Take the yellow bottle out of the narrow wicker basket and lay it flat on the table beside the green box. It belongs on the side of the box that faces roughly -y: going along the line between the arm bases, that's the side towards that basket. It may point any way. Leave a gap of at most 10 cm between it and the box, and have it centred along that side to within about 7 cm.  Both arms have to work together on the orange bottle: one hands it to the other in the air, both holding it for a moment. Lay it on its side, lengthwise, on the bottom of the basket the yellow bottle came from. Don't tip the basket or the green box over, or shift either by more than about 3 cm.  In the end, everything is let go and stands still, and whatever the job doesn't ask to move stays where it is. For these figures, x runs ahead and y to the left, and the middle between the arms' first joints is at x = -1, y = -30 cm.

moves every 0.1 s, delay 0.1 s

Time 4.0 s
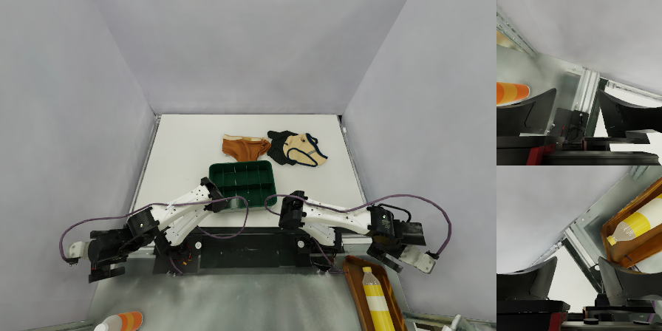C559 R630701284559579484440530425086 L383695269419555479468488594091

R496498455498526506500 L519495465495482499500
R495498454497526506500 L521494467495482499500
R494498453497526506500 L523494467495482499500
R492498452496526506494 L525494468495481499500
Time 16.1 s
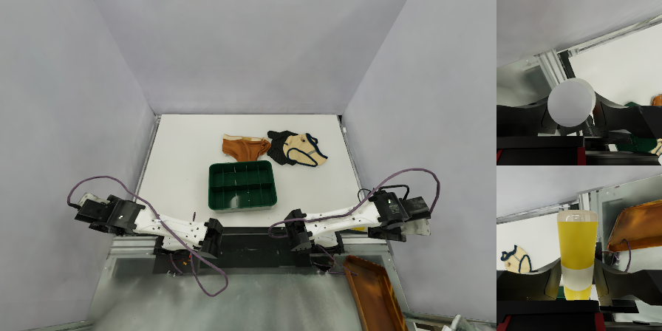C559 R616689302546588510490517402057 L392687306444575535536484592058

R493501536502475501490 L529499539507523488490
R494502537502475501490 L531499538506523488490
R496504538502476501490 L533497537506523488490
R497505540502477501490 L534496536506523488490
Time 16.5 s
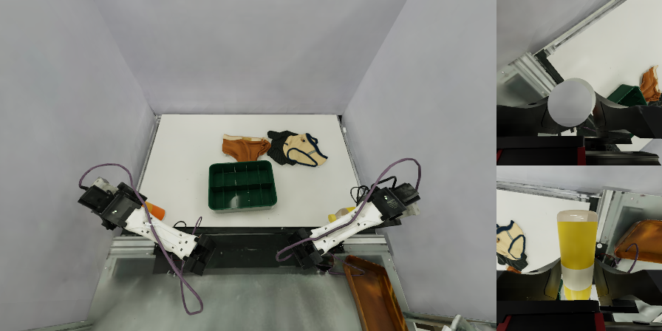C559 R612689312541588524519517403057 L399686317461576552557476579058

R495507542501477501490 L535495535506523488490
R493510543501477501490 L536495534505523488490
R489513544500477500490 L537493534505523488490
R487516543500478500490 L538491534505523489490
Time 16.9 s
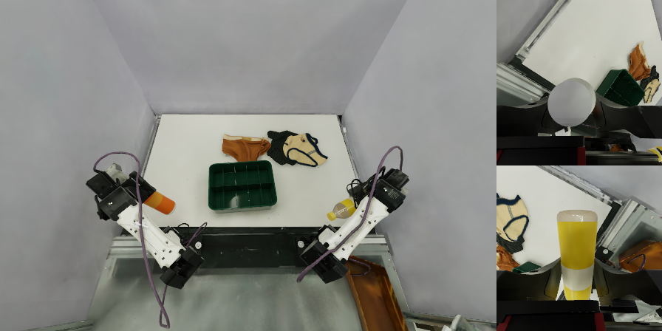C559 R608690324532588534547517413057 L408684328483577562572467561058

R483520542499479499490 L538490534506523489490
R482522541499480499490 L538489535506523490490
R488518530499487499490 L527491526506516492490
R486518529500488499490 L528490525506516492490
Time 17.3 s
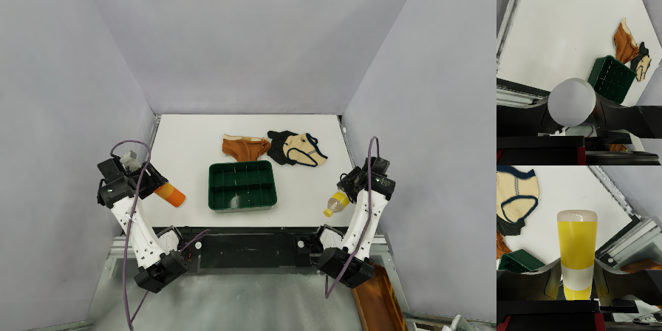C559 R601694335522589540569515429057 L419682338506576565581459541058

R483519530500486499490 L531489526506517492490
R483518525499488499490 L529489522506516493490
R479520527499486499490 L533488524506518493490
R478522527499486498490 L534489524506518492490
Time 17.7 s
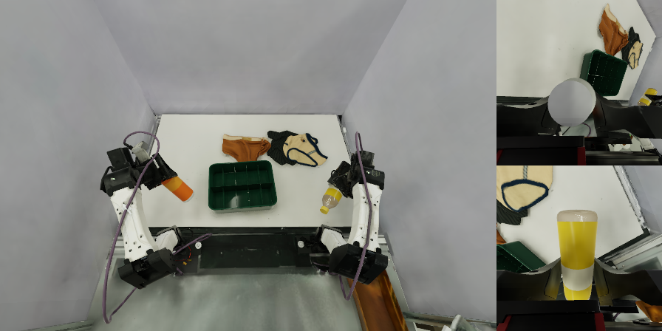C559 R596698343516589542580513441057 L427680345521573565584453526058

R478521524499487498490 L531490522505516493490
R476523525499486498490 L536489523505517492490
R475523525500486497490 L537489523505517492490
R475523523500487497490 L534489521505516493490
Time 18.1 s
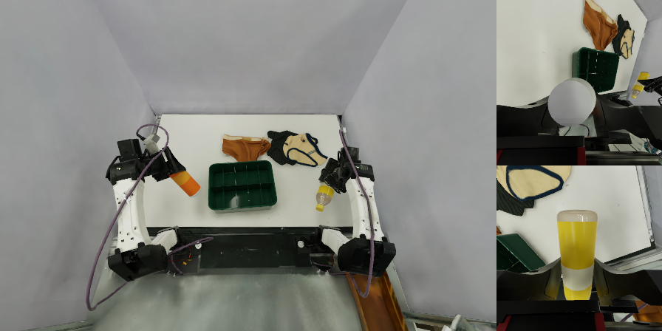C559 R588702349511589544589510456057 L435678351534571562585449512058

R471525523499486497490 L538489522506517492490
R470524523500485497490 L539489522506518492490
R471523522500486497490 L538489520506517492490
R469525520500485496490 L542488520506518492490
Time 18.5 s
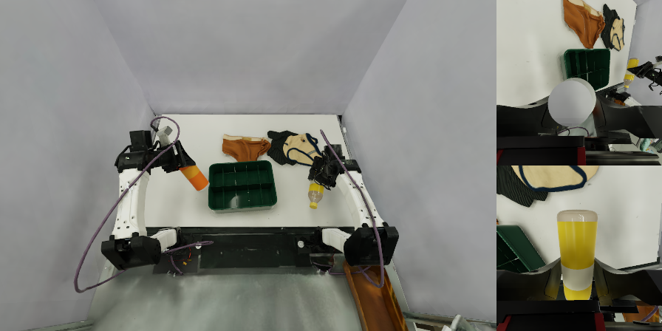C559 R577708356505590544596508474057 L447676358549566556583444494058

R468526519500484496490 L542489520505518491490
R467526518500484495490 L542489518505517492490
R467528516500484496490 L544489518505518491490
R468528515501485495490 L545490517506518491490
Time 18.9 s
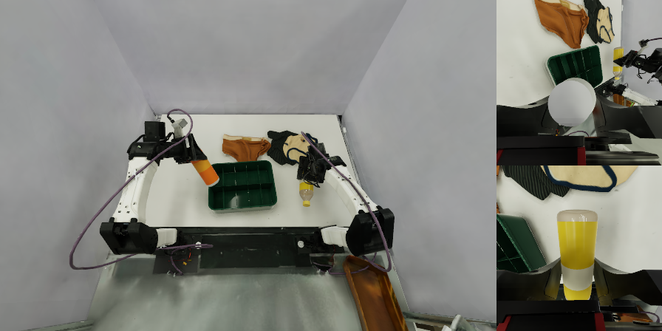C559 R568713360501590544599505489057 L457675364560563550578441481058

R469527513501486496490 L545489516506518491490
R474530511501489496490 L547490515506518491490
R480532508501491497490 L548491515506518491490
R485534506501493497490 L548491513506518491490
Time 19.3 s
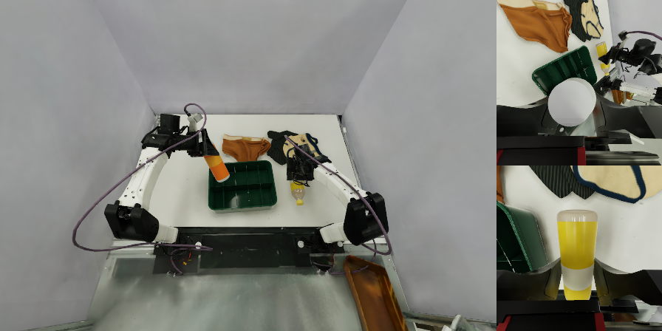C559 R558720364497590544600502503057 L470674369571558541571438466058

R490533503501496498490 L549492513506518491490
R493530503502497499490 L548492512506518491490
R496527502 L547492510506518491490
R497520501 L533493506504513492490
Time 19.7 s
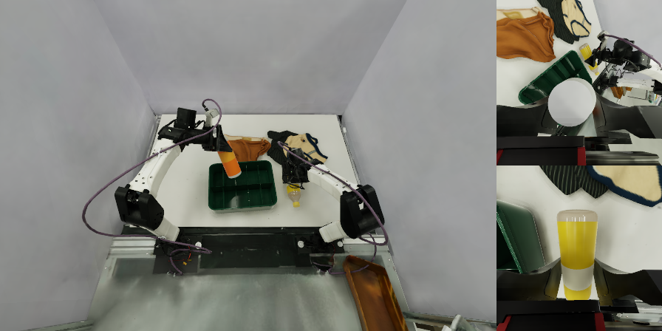C559 R555728365496589545600501507057 L484674374579552531561436453058

R497517501 L528493503504512493490
R497515499 L525494501504511493490
R499516498 L526493502504511493490
R499517496 L525496502504511494490
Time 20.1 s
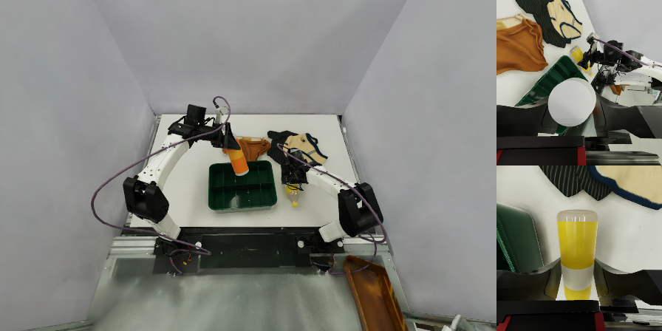C559 R555730366495588547600501508057 L492673376584548525553435446058

R500516495 L520497499502509495490
R500513495 L516496499502508495490
R500512495 L514496498503507495490
R500511495 L514496498503507495490
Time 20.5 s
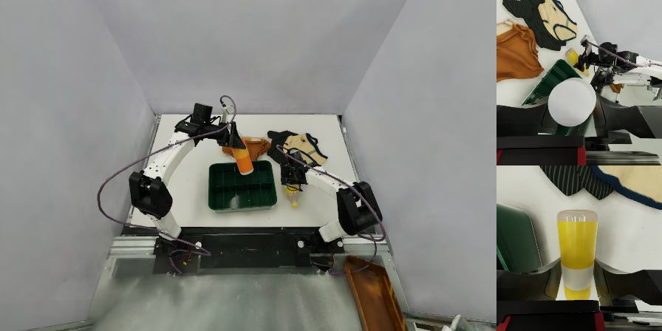C559 R554732366495588547600501508057 L497673378587545521548434442058

R500511495 L515497498503507496490
R501511494 L514498499502507496490
R501510495 L513497499502507496490
R501505497 L510497498501506496490
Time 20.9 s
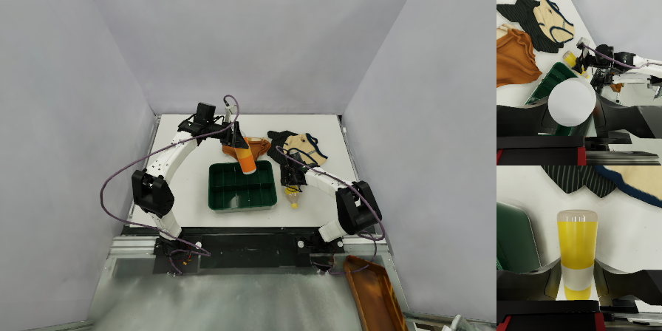C559 R554734365496589546600500509057 L500673378588544519545434440058

L507497497501505497490
L506497496501505497490
L505497496501504497490
L504498496501504497490
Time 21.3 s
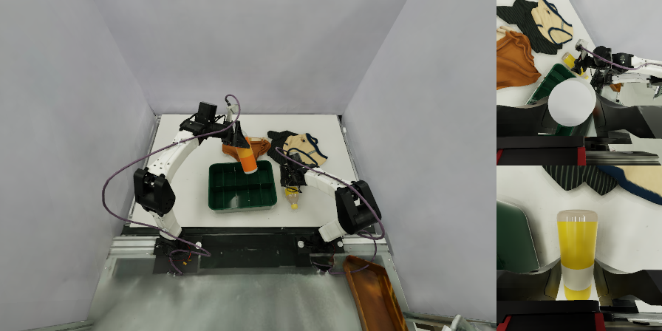C559 R555734365496589546600500509057 L501673378589543518544434439058

L504499496501504498490
L504499496501504498490
L503501497500503499490
L501501499
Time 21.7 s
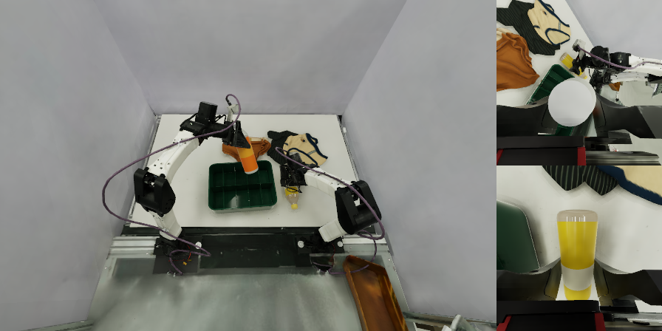C559 R555734365496589546600500509057 L502672378590541516541434437058

hold
hold
hold
hold
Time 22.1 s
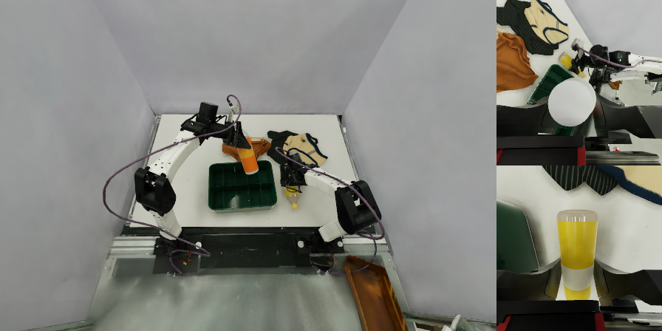C559 R555734365496589546600500509057 L503673377590541514540434437058

R500501499499500499521
R500501499499500499521
R500500499499500500519
hold
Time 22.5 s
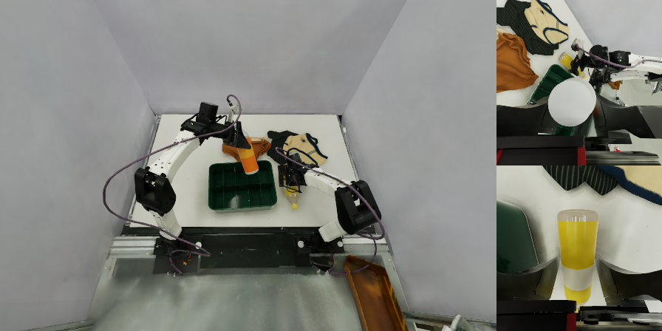C559 R554734365496589546600500509076 L503673377590541514540434436058

hold
hold
hold
R500491501
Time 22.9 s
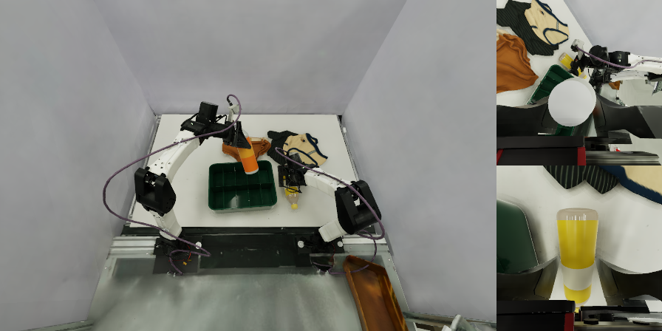C559 R555734364497589545600499509077 L503672377590540515540434436058

R499482502
R498467503
R496451507503500502500
R493440507508498504500
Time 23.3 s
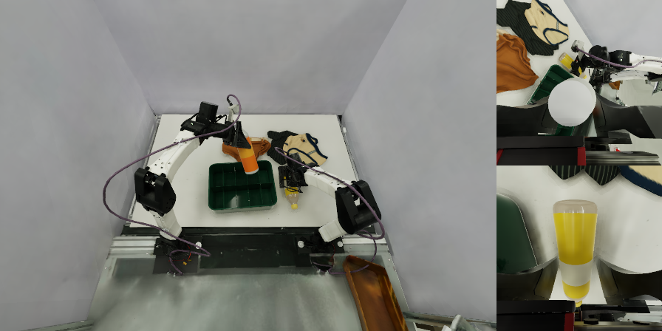C559 R555733363498591542600498509077 L503672377590540515540434436058

R491436501511497505500
R490443495511495506500
R486446491513493507500
R483447490515491509500
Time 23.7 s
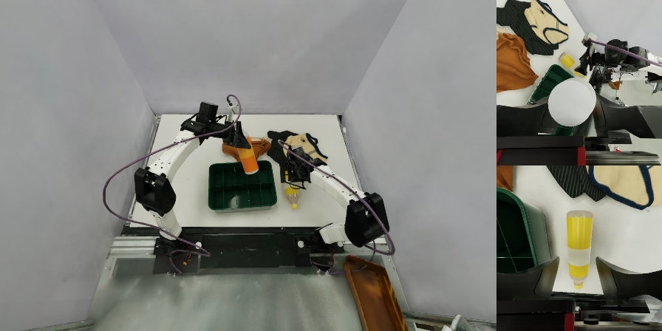C559 R554718363494587549599501511077 L503672377590541514540434436058

R483455492514491509500
R481454491516490510505 L506501501501502499490
R480455489516488510505 L513501502502504498490
R482465491513489508500 L513501502502503498490
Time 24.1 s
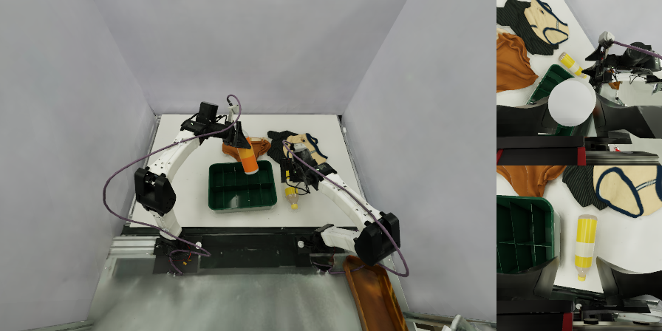C559 R549704359483578561598507519081 L503672378590541514540434436058

R480463490515488509505 L519502503502506497490
R478463490516488509505 L523500503503507496490
R471460492519486511508 L525499505504508495490
R466455495522485513505 L525499504505508495490
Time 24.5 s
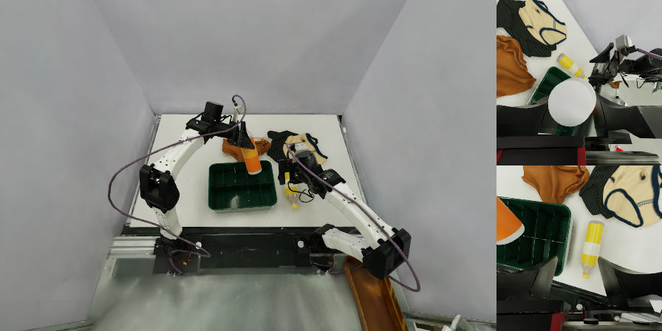C559 R545696355473570567595511528086 L508674378591540511537434435058

R462456502522486514500 L517498502504506495490
R462460505520487513500 L510495501504504496490
R466466507517489511500 L505493501504503496490
R470470508516491510500 L504494501503503497490
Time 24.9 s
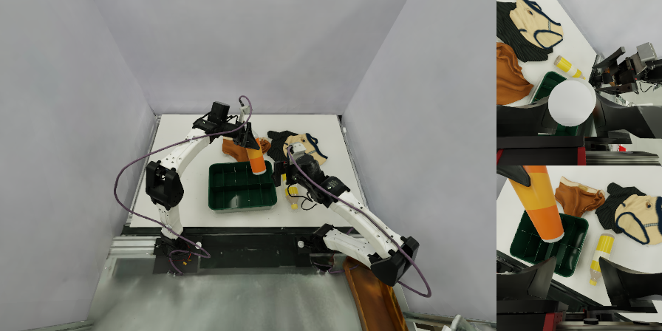C559 R535686354457554572590515542090 L512675379592539507533434433058

R474472507514492509500 L503494501503502497490
R476475507513493508500 L503495501503502497490
R479476506512494507500 L502497500502502498490
R483480506510495506500
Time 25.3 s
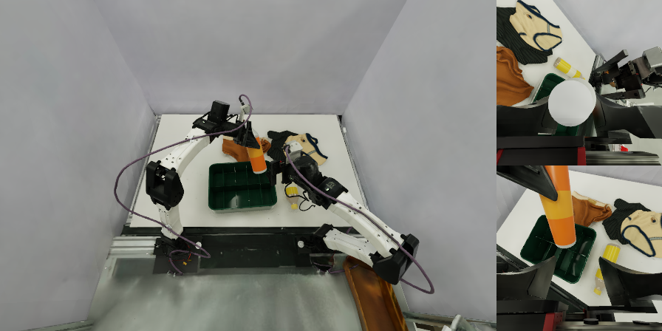C559 R530683355451546574587517547090 L513673379593537507531435431058

R485483505509496505500
R487483505509496505500
R486484504509496505500
R486483505509496505500
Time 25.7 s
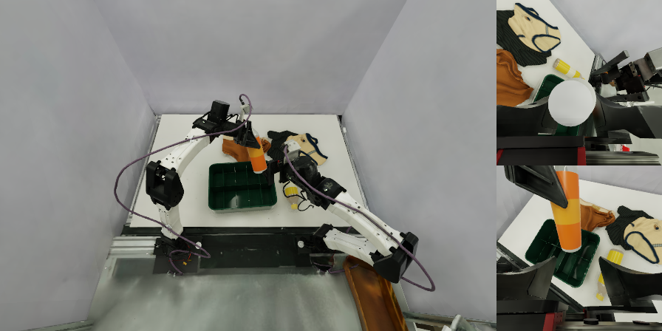C559 R527681355448542574585517550090 L513673379593536506529435430058

R487484504509497504500 L500502501
R489485504508497504500
R492486504507498503500
R495487505506499503500
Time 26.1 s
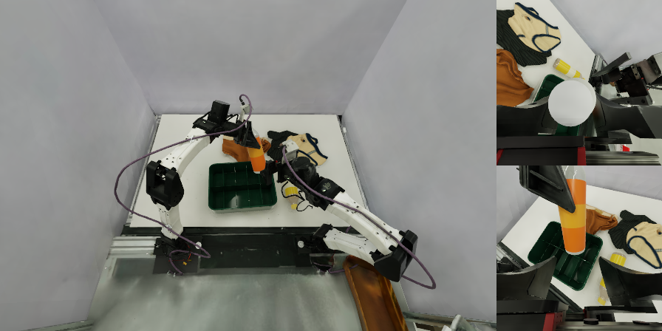C559 R525680355445539574583517553090 L513673379593536506529435430058

R496488504506499503500
R496488504506499503500
R496488504506499503500
R497489503505499502500
